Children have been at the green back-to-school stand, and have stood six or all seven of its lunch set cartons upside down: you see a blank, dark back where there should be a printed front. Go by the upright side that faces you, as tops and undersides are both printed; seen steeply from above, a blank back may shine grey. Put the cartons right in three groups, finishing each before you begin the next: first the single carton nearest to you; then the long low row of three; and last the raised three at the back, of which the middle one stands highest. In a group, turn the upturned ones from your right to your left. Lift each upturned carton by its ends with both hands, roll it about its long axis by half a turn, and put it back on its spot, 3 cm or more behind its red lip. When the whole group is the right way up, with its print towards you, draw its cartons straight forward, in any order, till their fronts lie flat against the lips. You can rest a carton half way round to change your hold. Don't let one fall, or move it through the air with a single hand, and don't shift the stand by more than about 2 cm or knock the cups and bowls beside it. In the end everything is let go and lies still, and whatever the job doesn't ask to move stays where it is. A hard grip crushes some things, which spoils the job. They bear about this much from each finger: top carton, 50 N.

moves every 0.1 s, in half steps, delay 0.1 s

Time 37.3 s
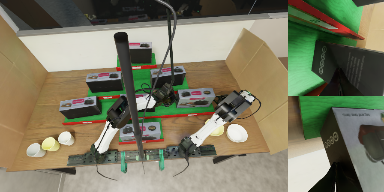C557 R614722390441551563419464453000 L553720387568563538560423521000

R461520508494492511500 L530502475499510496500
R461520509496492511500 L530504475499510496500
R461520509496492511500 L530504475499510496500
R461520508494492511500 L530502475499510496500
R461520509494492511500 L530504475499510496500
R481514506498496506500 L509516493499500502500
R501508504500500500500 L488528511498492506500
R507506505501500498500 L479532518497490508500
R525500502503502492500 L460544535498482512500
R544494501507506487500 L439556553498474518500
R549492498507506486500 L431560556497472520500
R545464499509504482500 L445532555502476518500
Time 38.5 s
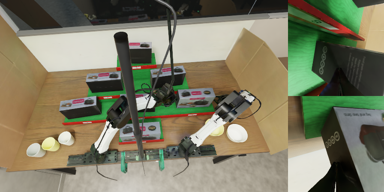C557 R614722390442551564419466453000 L552720388567564538560423523000

R539438499511500476500 L459502556506480513500
R534414501513492470500 L466472547509484510500
R529394502516488465500 L471442545512486508500
R523382508524482457500 L458428540507488515500
R510382508525478454500 L452404540506488519500
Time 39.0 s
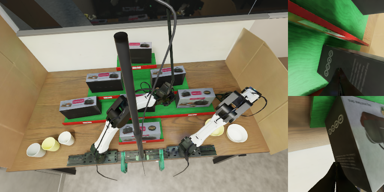C557 R618711390443553563418474449000 L549721388560571537565430529000

R492390504525472454500 L444386540507490515500
R477398500523470453500 L437378539509492512500
R458418500525466454500 L423406537507492511500
R448430498524464456500 L417434530504494512500
R432446493523464459500 L409454523502494511500
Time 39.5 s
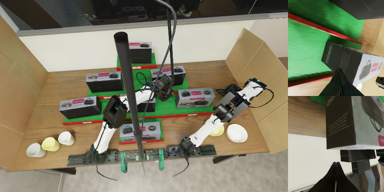C557 R612697390444558559426498433000 L540707388552579533572438533000

R423462490519466464500 L406460520503494510500
R419472490518466468500 L398464517502494507500
R420474491518466468500 L390474510500494506500
R421478489518466468500 L390484512500494506500
R423480490520468469500 L389488509501494504500
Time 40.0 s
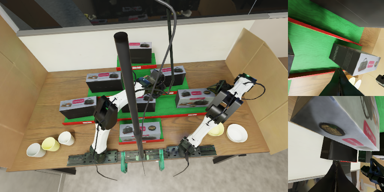C557 R593693388440562551444514418000 L526700388552579532571439535000

R423482490519468471500 L392492506501496504500
R421482489518468472500 L392494504499496504500
R423484490518466472500 L395496503
R423484490518466474500 L394500499499496504500
R423486490519466475500 L395502497497496503500
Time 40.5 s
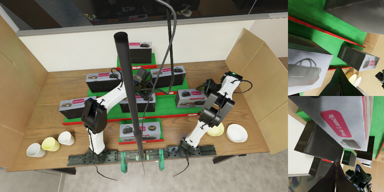C557 R575692387437565542467527410000 L509698387553579531569439538000

R424488488519468475500 L395500497497496503500
R424488488519468475500 L393502496497496503500
R426488489519466475500 L394504494
R425490490521466478500 L394506492499496504500
R427494491520466479500 L397506491497496503500
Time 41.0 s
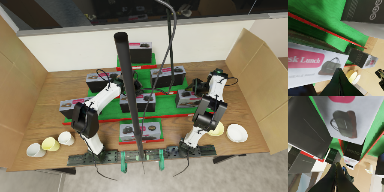C557 R557692385436569533493538408000 L492696386555578530566438542000

R426496489520466479500 L398508489497496503500
R426496489520466479500 L400510490497496501500
R427498489521466482500 L398510487497496501500
R429500492521468484500 L399512486497496501500
R429506492520468486500 L402512484497496501500
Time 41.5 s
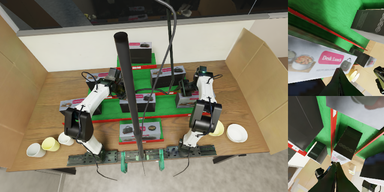C557 R540694383435572524519546413000 L475696384557577529562437547000

R429510490521468488500 L404514483498494499500
R456502493516480491500 L431514486
R465506492513484494500 L436516484497498501500
R468510495512486496500 L438518482496500499500
R464514494510484497500 L431520484
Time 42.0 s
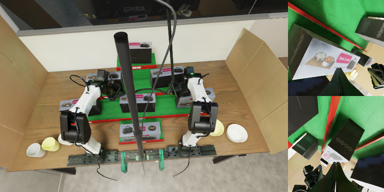C557 R529697381434573517533549420000 L464696383559575529558435549000

R478506496508488496500 L450518486499498502500
R484506498507492498500 L460520486498500499500
R483510500507492498500 L460524486
R482514498507492498500 L458524487498498499500
R484512498504492499500 L462528487496500499500
